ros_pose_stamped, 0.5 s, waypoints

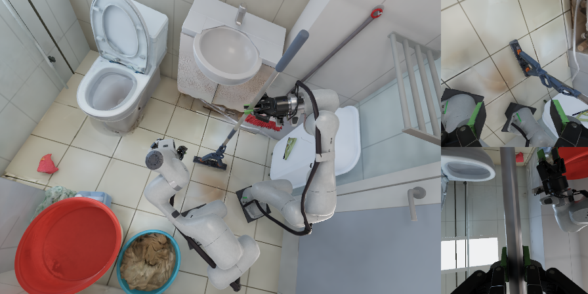R 346 -23 905, 33 84 -43, -93 38 1, 21. L 317 263 572, 19 -37 -91, 50 -76 41, 88. Camera 27 414 1599, 26 -34 -90, -37 -90 24
right_pose: {position: {x: 0.3458, y: -0.0228, z: 0.9053}, orientation: {x: -0.469, y: 0.705, z: 0.302, w: 0.438}}
right_gripper: {position: 0.0213}
left_pose: {position: {x: 0.3171, y: 0.2627, z: 0.5721}, orientation: {x: 0.938, y: 0.273, z: 0.042, w: 0.209}}
left_gripper: {position: 0.0876}

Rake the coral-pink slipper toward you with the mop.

right_pose: {position: {x: 0.3159, y: 0.0540, z: 0.9399}, orientation: {x: -0.585, y: 0.592, z: 0.386, w: 0.398}}
right_gripper: {position: 0.0000}
left_pose: {position: {x: 0.3120, y: 0.2623, z: 0.5933}, orientation: {x: 0.896, y: 0.363, z: -0.055, w: 0.250}}
